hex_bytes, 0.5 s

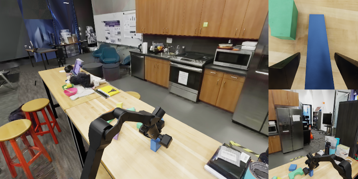R 113 617 606, 29 90 32, 75 0 -66, 61. Camera 665, -1 43 90, 100 3 0

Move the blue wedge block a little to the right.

7C98038AC8008008004F1
